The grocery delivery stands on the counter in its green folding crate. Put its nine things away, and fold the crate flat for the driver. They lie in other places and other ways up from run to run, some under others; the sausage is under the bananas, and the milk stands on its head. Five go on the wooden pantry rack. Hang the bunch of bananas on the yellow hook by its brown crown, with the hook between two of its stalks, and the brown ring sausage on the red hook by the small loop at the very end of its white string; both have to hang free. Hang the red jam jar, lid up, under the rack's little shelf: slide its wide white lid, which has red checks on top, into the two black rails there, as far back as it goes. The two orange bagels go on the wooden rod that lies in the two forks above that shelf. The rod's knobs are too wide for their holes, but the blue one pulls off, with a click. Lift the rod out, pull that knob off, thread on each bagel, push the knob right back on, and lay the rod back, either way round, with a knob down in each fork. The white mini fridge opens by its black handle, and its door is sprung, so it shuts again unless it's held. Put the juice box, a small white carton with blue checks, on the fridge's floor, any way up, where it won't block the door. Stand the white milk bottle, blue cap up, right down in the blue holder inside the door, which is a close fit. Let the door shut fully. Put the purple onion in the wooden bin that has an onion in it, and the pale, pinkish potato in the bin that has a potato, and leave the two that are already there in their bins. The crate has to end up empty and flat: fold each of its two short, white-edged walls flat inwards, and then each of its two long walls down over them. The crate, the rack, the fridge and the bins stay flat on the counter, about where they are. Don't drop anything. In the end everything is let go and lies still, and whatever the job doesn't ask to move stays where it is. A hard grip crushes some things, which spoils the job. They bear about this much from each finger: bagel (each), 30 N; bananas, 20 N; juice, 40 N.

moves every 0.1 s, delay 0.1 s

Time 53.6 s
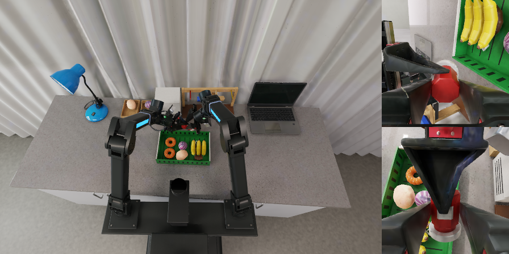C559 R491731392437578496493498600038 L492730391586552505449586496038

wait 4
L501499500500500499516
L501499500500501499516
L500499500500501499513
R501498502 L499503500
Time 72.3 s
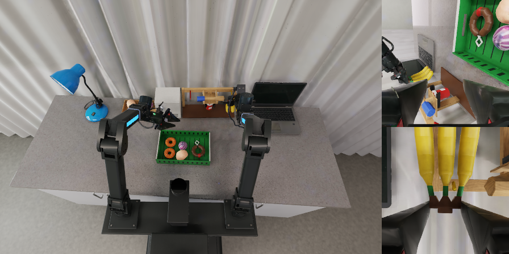C559 R562721437499546589400501498042 L480723391586551504450586496053

R498513513
R498514509
R498512505
R497509502
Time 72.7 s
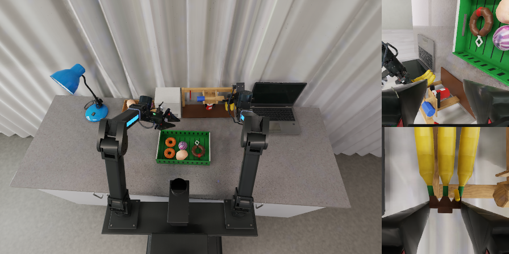C559 R562725442498546589400501498042 L480723391586551504450586496053

R498506501
R498506500
R499505499
R500505499
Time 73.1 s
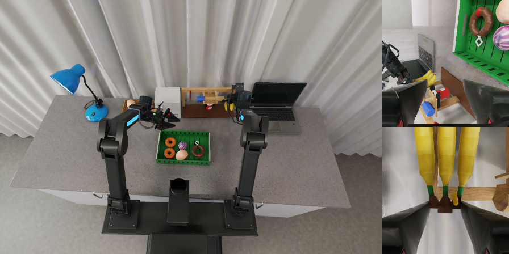C559 R562726442498546589400501497042 L480723391586551504450586496053

R500505499
R500505499
R500504499
R500503499
R500502499
R500502499
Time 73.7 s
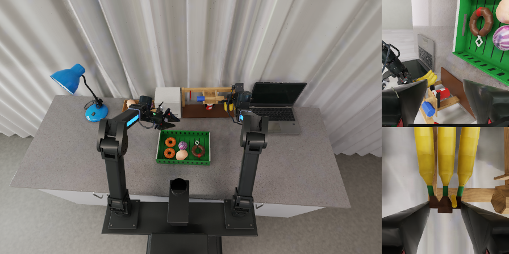C559 R561726442497546589400501497042 L480723391586551504450586496053

hold
R500501499500500500514 L503509496498500509510
R500501499500500499514 L505517493496500518510
R500499495499500500510 L508534485494501536505
R500497490 L507547479493502549500
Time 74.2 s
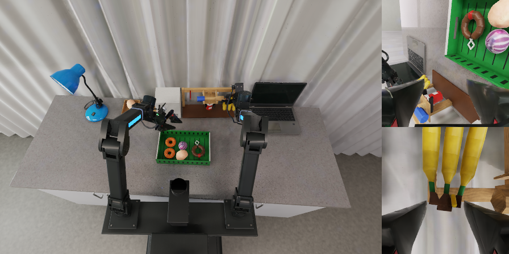C559 R561726442497546589400501496054 L482726389577563502437577495062

R499488478499497498500 L505560474496503556500
R499480468500495495500 L501564473500504558500
R495480473498482484493 L496551481505504547500
R491484482496471474493 L494536488506503535500
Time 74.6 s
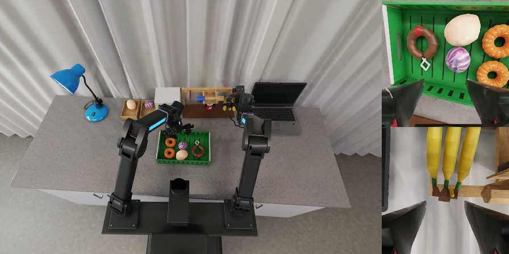C559 R561722434496548588401506492054 L487747379522597496403522501062

R486492487497460467495 L493517498505500518500
R484495489499455465500 L491506503503498509500
R483497490504452466500 L493501503501498503500
R482500490507451468500 L495501502
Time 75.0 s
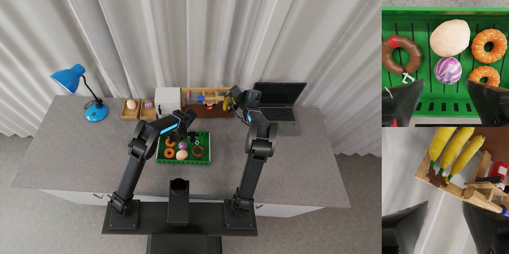C559 R558717430475554580425542448048 L487753377502600500400502504062

R482505489511452471500 L496501501
R481506488514453474500 L496501501
R484505489514462482500 L497501501
R487505490511471488500 L497501501
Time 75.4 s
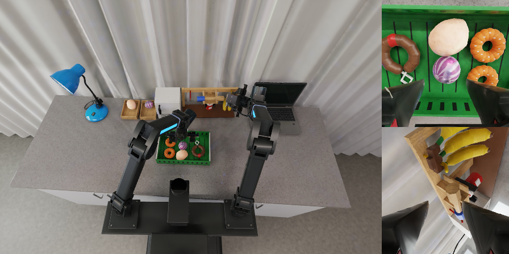C559 R553717428452556567482569430048 L486753378501600500400501504062

R492503493506484495500
R495502495501493499500
R496501496
R496501496
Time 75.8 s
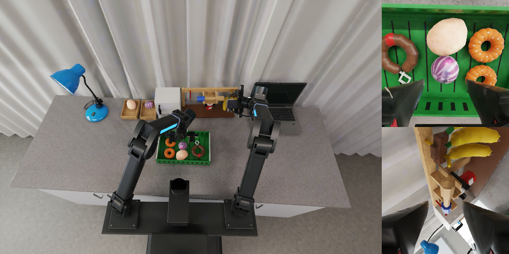C559 R551718427444555562501576435048 L485753378500600500400500503062

R497501496498499502500
R497501497498499502500
R497501498
R498501498
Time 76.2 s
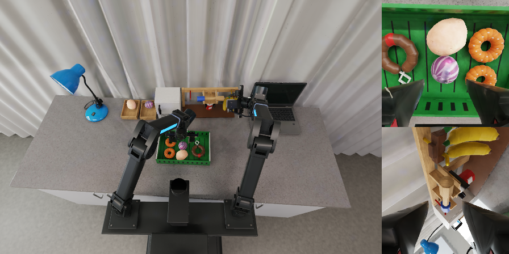C559 R550718426444555561501575434048 L485753378500600500400500503062

hold
hold
hold
L500505500
L500510500
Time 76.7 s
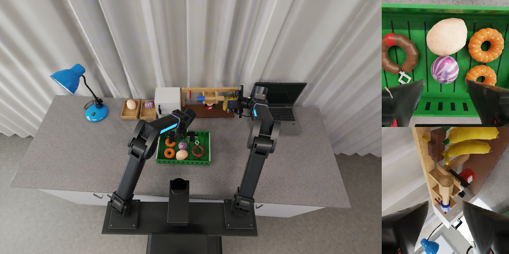C559 R550718426443555561501575434048 L485753378500600500400500503062

L501520500
L500527500
L500525500
L501519501
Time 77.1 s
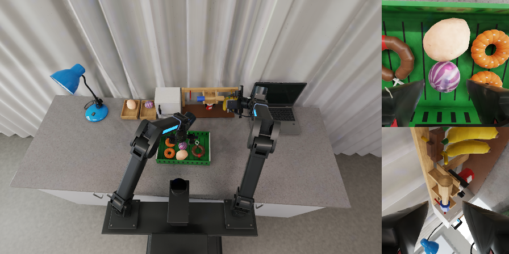C559 R550718426443555561501575433048 L485761377499600500400499503062

L501511501
L501507501
L500504500
L500502500
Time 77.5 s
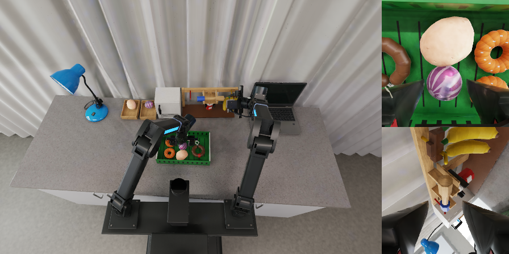C559 R550718426443555561501575433048 L485765378500600500400500503062

L500501500500500500460
L500501500500500500460
L500501500500500500460
L500501500500500500460
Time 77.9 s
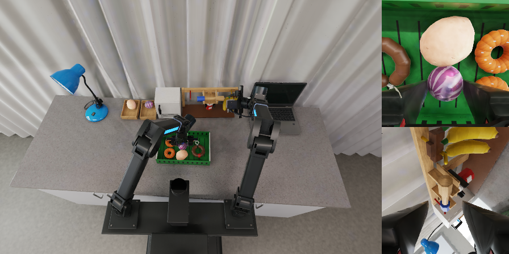C559 R550718426443555561501575433048 L485765378500600500400500503048

L500501500500500500460
L500500500500500500460
hold
hold
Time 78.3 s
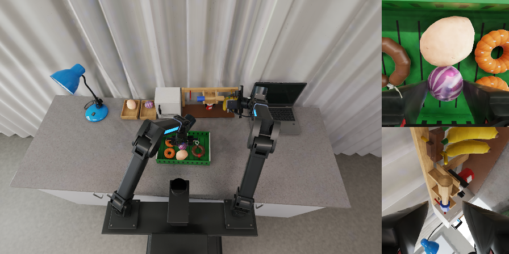C559 R550718426443555561501575433048 L485765378500600500400500503048

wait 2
L500495501
L500490502
L501472502
L501455502
L490447506502501498490
L478450507502502498490
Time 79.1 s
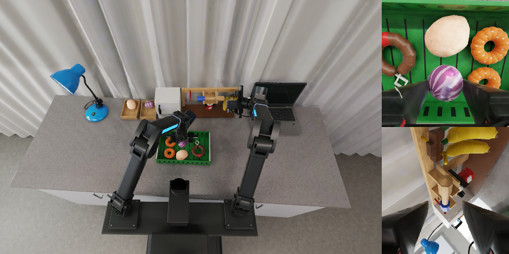C559 R550718426443555561501575433048 L485755379500600501400500503048

L451469515504503495490
L430485522507505492490
L424495532511507491490
L430496539514509491490
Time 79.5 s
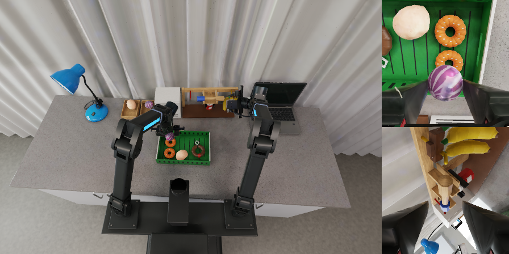C559 R550718426443555561501575433048 L464745385506600506400506503048

L443498541516511492490
L448499543517511493490
L456500547519510495490
L461503549519510497490
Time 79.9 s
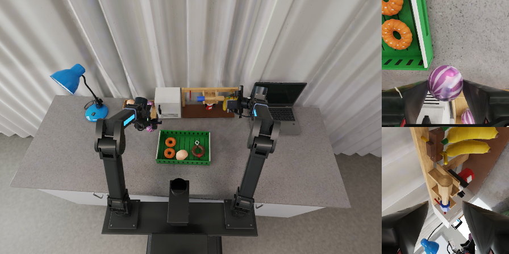C559 R550718426443555561501575433048 L438746400514596524401512512048

L471504553520510499490
L477503556521509501490
L486504557520509502490
L492506556519508503490
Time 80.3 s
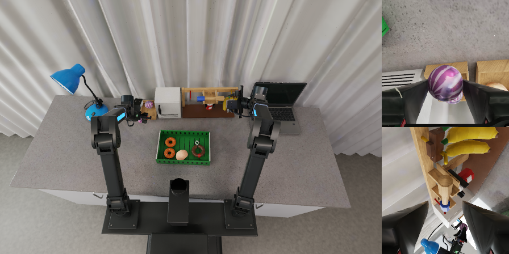C559 R550718426443555561501575433048 L425750418516589543403507522048

L500512546514506502490
L506516536509504501490
L509517525505503500490
L510516518503502500490
